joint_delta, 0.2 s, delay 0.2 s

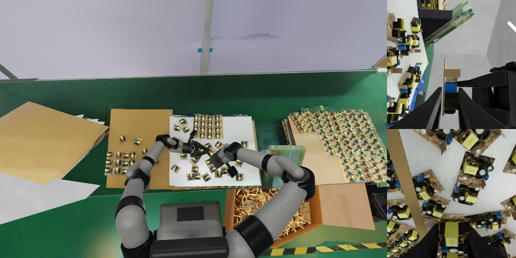R joints -80 49 -101 -104 -88 -37 -14, 355 -151 96, 19 12 -97, -60 80 -2, 25. L joints -32 7 -42 -49 67 62 -62, 404 -107 89, -19 -98 2, 2 1 100, 16. Camera 63 -5 1163, 40 -3 -91, -4 -100 1

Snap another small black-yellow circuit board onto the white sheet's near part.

R487527484471495507493475 L500499497495506502506484
